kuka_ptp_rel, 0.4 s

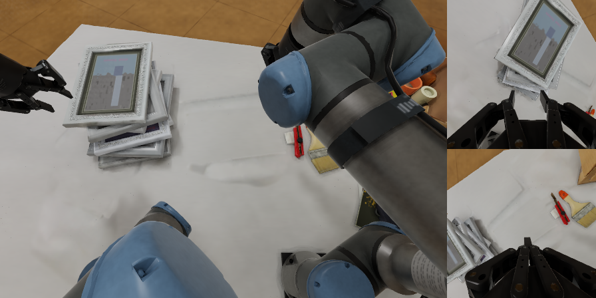R joints -59 -77 -107 -70 89 61, 469 -128 329, 25 12 -96, -49 -84 -23, 0. L joints -40 -71 -110 -84 75 11, 396 406 326, 27 -10 -96, 57 -79 25, 51. Camera 79 -5 754, 42 1 -91, 2 -100 0

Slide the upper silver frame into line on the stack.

R: PTP_REL {A1 0.42, A2 -2.50, A3 0.63, A4 1.58, A5 1.50, A6 3.76}
L: PTP_REL {A1 0.64, A2 -1.98, A3 0.44, A4 -0.31, A5 -0.12, A6 -2.29}
L: GRIP(50.2)
